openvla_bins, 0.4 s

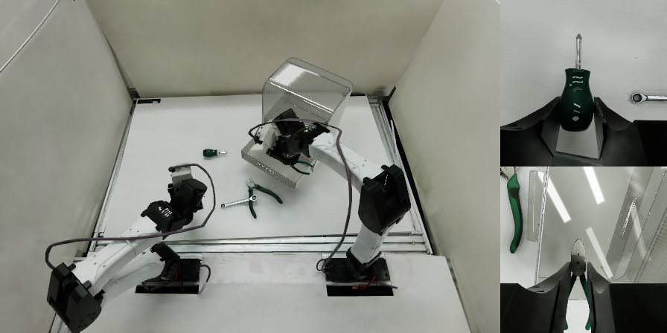R 122 -23 965, -28 17 95, 40 -88 27, 17. L -204 107 928, -15 -31 94, 98 -20 9, 34. Camera 956, -3 -52 -85

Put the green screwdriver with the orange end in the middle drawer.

127 119 162 136 141 144 0 128 128 128 128 128 128 0
